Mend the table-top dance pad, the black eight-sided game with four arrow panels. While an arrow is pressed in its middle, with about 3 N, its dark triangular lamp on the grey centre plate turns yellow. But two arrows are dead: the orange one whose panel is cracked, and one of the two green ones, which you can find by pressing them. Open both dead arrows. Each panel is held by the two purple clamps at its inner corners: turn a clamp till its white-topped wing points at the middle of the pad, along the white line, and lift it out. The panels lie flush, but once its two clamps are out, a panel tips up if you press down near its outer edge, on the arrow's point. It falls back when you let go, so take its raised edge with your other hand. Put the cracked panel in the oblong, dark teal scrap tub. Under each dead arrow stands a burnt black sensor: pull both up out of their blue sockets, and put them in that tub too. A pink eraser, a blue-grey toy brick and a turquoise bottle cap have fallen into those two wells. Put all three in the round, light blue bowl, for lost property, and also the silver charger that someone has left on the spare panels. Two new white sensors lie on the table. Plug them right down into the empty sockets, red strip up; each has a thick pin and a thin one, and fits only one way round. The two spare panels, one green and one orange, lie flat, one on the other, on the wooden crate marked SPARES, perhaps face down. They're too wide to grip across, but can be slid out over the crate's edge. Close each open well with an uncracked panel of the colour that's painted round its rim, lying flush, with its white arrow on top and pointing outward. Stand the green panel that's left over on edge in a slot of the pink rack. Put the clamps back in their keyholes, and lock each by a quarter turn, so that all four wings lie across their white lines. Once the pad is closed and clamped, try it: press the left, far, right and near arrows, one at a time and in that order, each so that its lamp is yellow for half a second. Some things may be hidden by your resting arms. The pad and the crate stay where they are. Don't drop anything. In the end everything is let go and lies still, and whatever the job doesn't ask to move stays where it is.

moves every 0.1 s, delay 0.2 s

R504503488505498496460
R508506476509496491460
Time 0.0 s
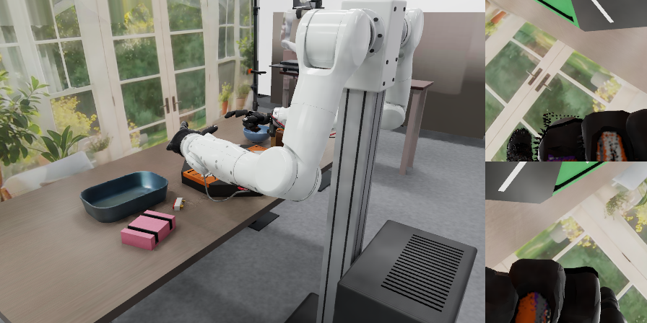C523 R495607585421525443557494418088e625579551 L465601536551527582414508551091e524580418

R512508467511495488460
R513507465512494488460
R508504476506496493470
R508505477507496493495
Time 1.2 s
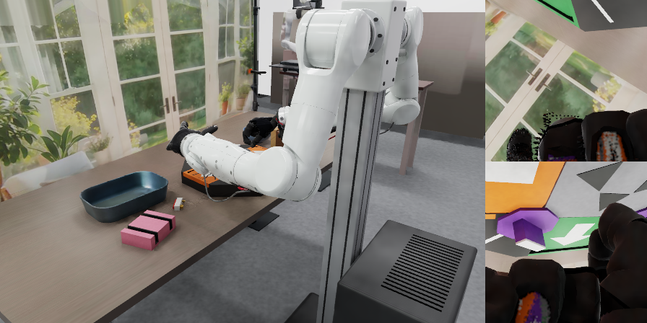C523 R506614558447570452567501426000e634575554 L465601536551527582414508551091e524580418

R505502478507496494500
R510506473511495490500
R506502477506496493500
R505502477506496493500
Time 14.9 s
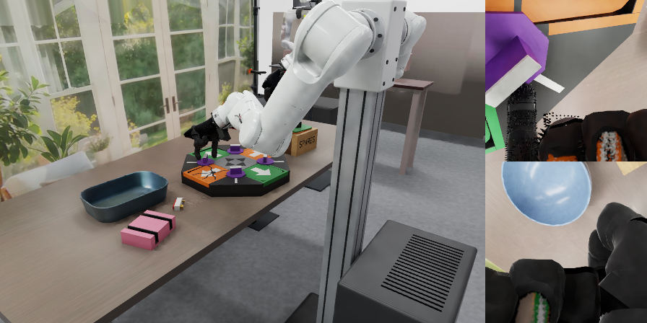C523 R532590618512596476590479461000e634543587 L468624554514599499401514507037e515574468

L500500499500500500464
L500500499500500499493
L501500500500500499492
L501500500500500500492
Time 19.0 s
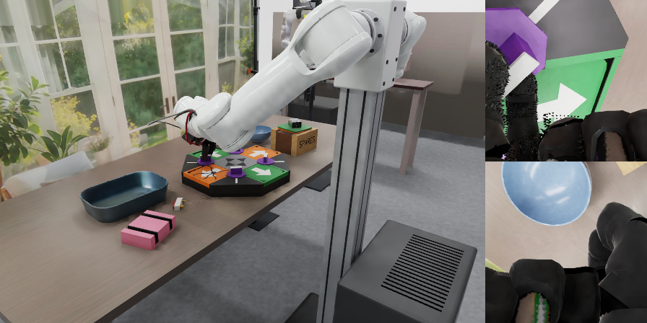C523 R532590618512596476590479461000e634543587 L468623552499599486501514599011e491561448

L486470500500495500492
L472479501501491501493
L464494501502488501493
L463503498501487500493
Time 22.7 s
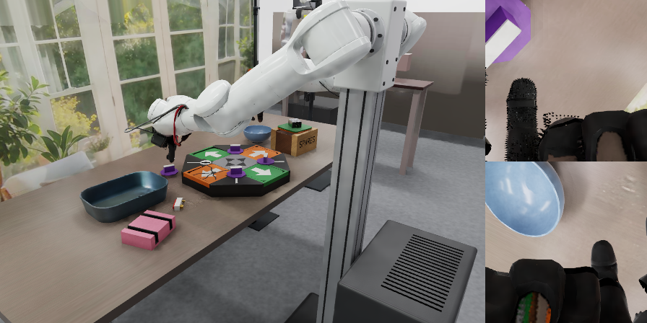C523 R513602600502599488553489416034e611562579 L435624551505599488461513591028e490556459

R475515473502515500500
R475514474502515500500
R484509482501509499500
R486508484501507499500e477511474
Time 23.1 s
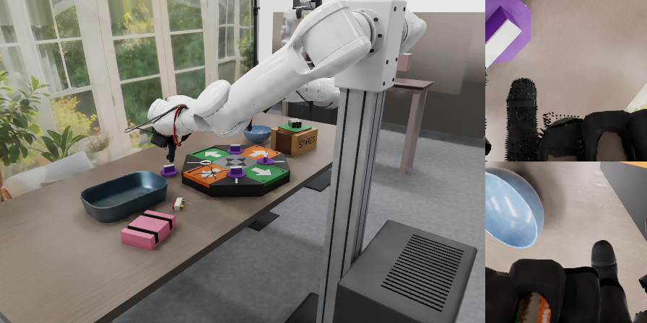C523 R504608591500600493531494405034e595567571 L435624551505599488461513591028e490556459

R487508488503510500500e476513468
R488514480499509499500
R491510486499506499500
R492506492501505499500e487507476
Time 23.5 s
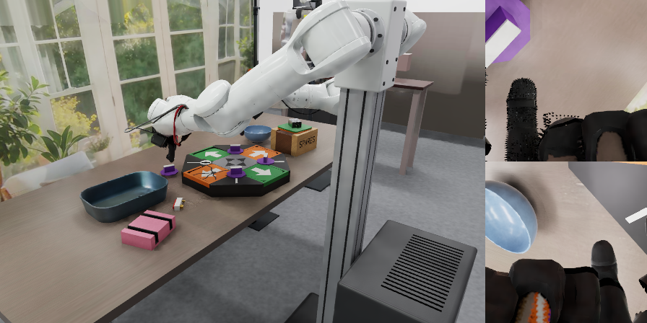C523 R498610585499600497518498402034e585570562 L435624551505599488460513591028e490556459

R493505493501505500500e488508472
R495509488498505500500
R496507491499504499500
R496505494500504499500e491503479
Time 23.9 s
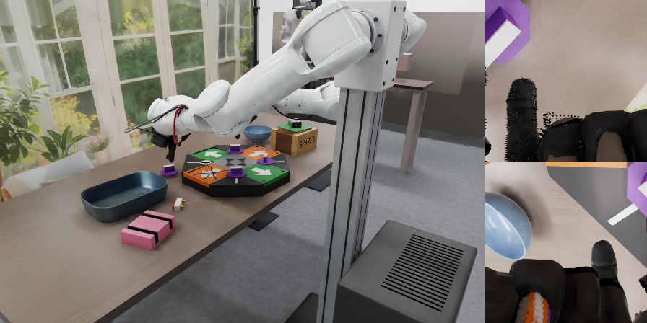C523 R495612582499600499511499401034e579572553 L435624551505599488460513591028e490556459

R495504495501504500500e491504475
R497509490499504499500
R499506493
R500502497e498503488
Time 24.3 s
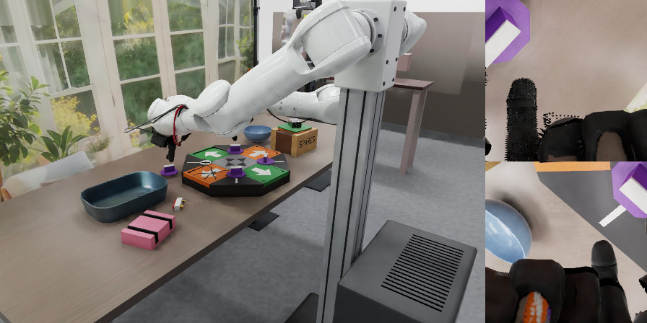C523 R493614580499600501505501400034e576573546 L435624551505599488460513591028e490556459

Re500503490
R501504497
R501503499
R501502500
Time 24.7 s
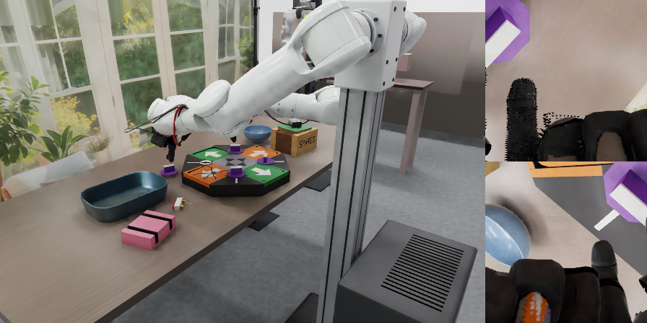C523 R493614579500600501504501400034e574573542 L435624551505599488460513591028e490556459

R501502500
R501502500
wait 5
R499508500
R497514500
R497514500
R497510500e496502480
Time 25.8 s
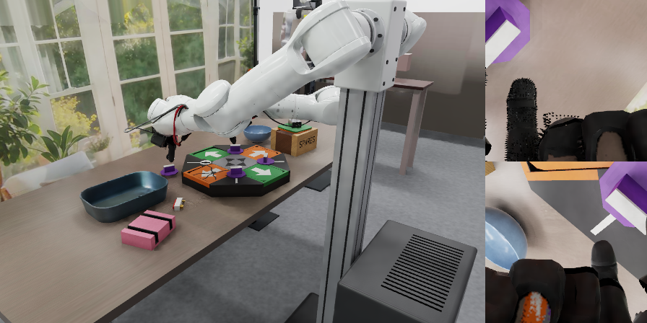C523 R492617579500600500504500400034e574573541 L435624551505599488460513591028e490556459

R498507500e497503477
R501512494497501500500
R501510497
R500507500
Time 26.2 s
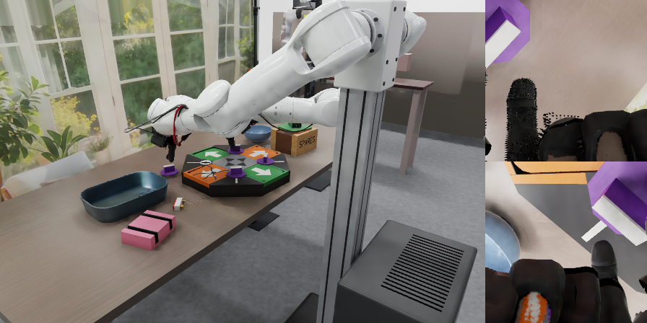C523 R491621580500600501504501400034e573573536 L435624551505599488460513591028e490556459

R500507500e499501489
R500505500e499501488
R500504496
hold
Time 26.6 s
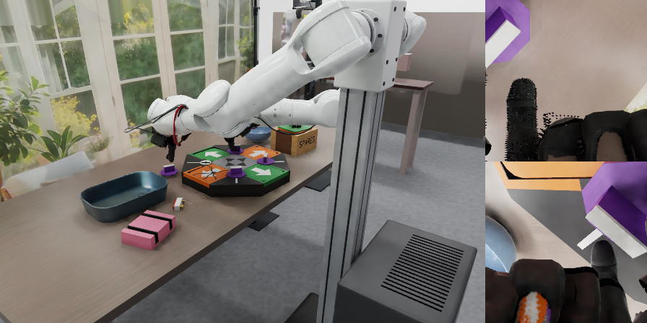C523 R491623580500600501504501400034e572574534 L435624551505599488460513591028e490556459

hold
hold
R500499501500500500465
R500500501500500500465
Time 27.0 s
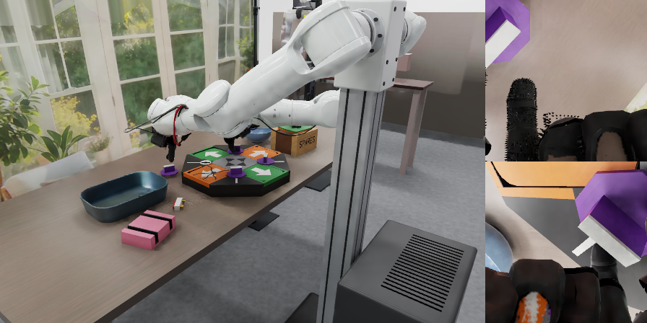C523 R491624579500600500503500400034e572574532 L435624551505599488460513591028e490556459

R500500500500500500493
R500499500500500500494
R500499500500500500494
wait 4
R500499499500492501494
R500499499500483501494
R500499499501481501494
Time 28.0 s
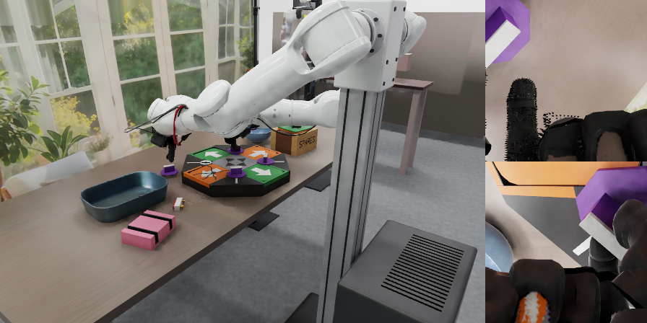C523 R491624579500600499506499400010e573574533 L435624551505599488460513591028e490556459

R500499499501481500494
R501499499500481500494
R501499499500481501494
R501499499501481501494
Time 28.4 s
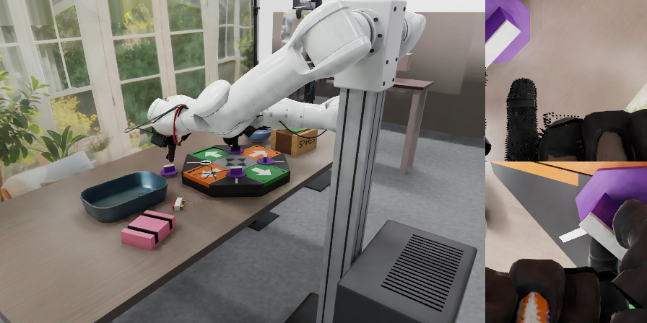C523 R491624579501600499533499405010e583579535 L435624551505599488460513591028e490556459

R501499499501480501494
R501499499500480501494
R501499499500481500494
R501499499501481500494
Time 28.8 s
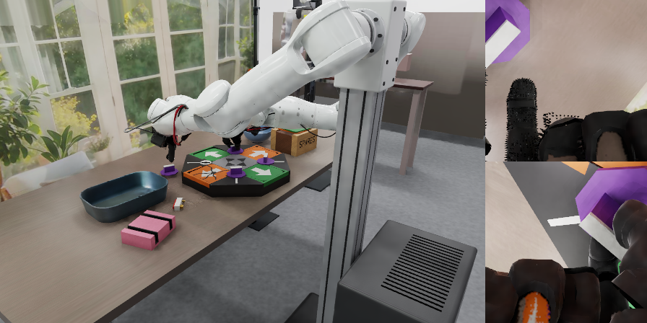C523 R492624579500600499558499419010e592581540 L435624551505599488460513591028e490556459

R501499499501480501494
R501499499500480501494
R501499499500481501494
R501499499500481501494
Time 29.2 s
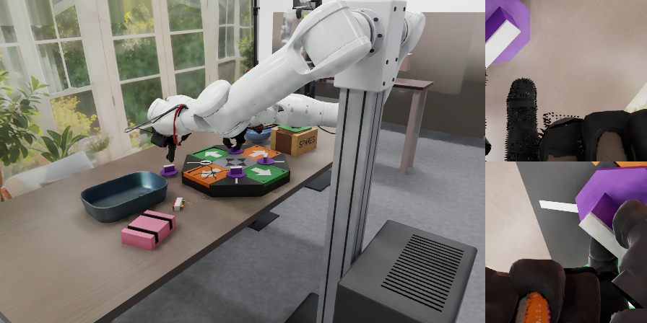C523 R492624578501600500579499438010e600581547 L435624551505599488460513591028e490556459

R501499499500481500494
R501499500500480500494
R500499499500480500494
R500499499500481500494
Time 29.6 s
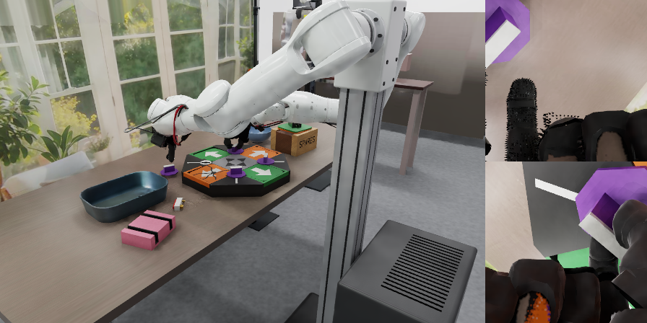C523 R492624578500600499593500463010e605579554 L435624551505599488460513591028e490556459

R500499499500481500494
R501499500500480501494
R501499500500480501494
R500500500500489500494
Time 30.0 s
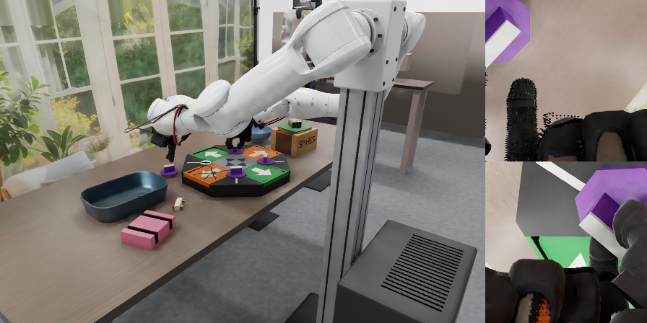C523 R493624578500600500600500490010e607576562 L435624551505599488460513591028e490556459

R500500500500497500494
hold
hold
R499492499
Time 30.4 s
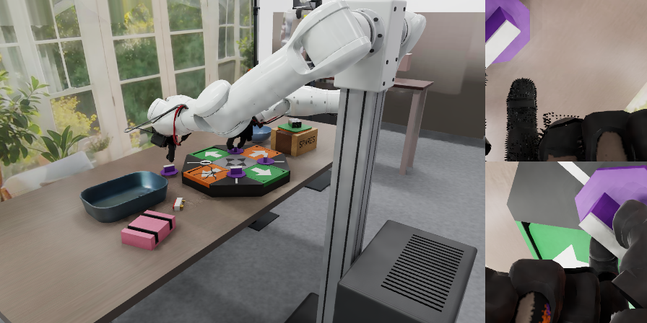C523 R493624578500600500600500504010e607573566 L435624551505599488460513591028e490556459

R499485499
R499475505
R499470513
R499480528
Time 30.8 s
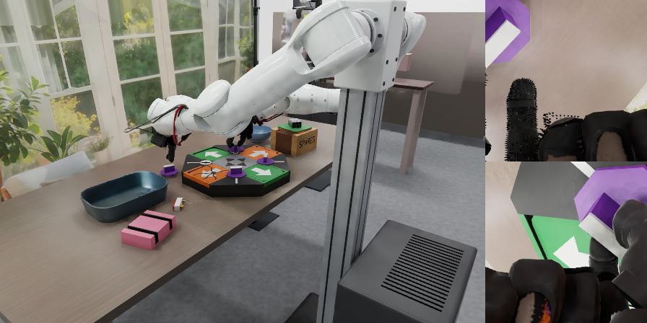C523 R493621577501600499600499504010e607572567 L435624551505599488460513591028e490556459

R499494536
R501502542501501499494
R501501527
R500500527
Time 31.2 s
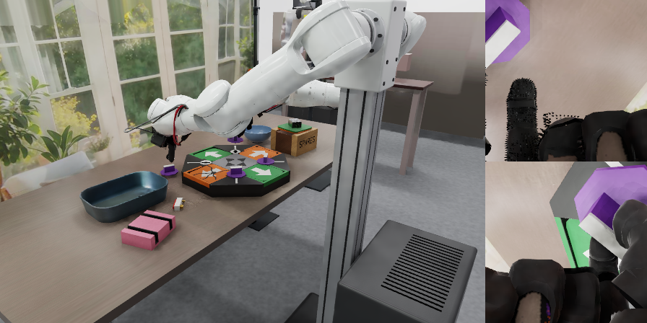C523 R493615587500600499600500505010e606570570 L435624551505599488460513591028e490556459

R500502532499500499494
R501503541e490482518
R500501527e494486514
R501507526
